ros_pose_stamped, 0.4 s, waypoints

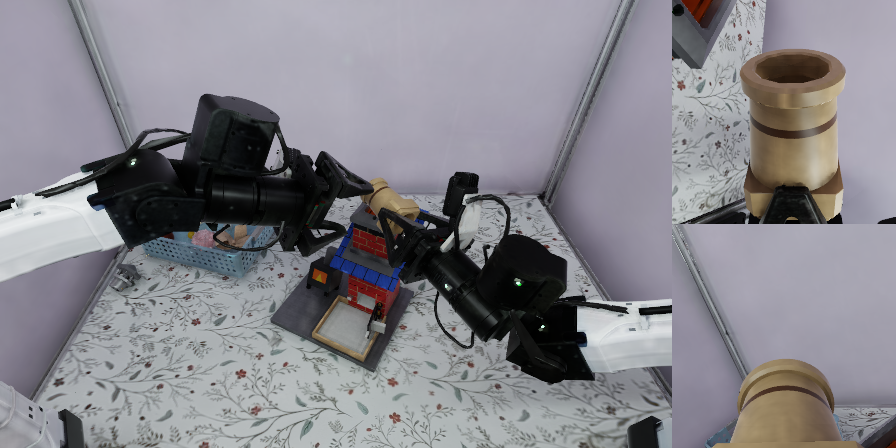R 248 -63 331, 84 53 15, 54 -76 -36, 48. L 224 6 364, 43 -80 -43, 7 -44 90, 74. Camera -184 17 678, 77 1 -64, 1 -100 -1
right_pose: {position: {x: 0.2478, y: -0.0629, z: 0.3311}, orientation: {x: -0.649, y: -0.062, z: -0.677, w: 0.342}}
right_gripper: {position: 0.0479}
left_pose: {position: {x: 0.2239, y: 0.0061, z: 0.3635}, orientation: {x: 0.832, y: 0.146, z: 0.166, w: 0.509}}
left_gripper: {position: 0.0736}

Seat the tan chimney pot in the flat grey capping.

right_pose: {position: {x: 0.2337, y: -0.0667, z: 0.3350}, orientation: {x: -0.627, y: -0.047, z: -0.680, w: 0.377}}
right_gripper: {position: 0.0346}
left_pose: {position: {x: 0.2238, y: 0.0061, z: 0.3635}, orientation: {x: 0.832, y: 0.146, z: 0.166, w: 0.509}}
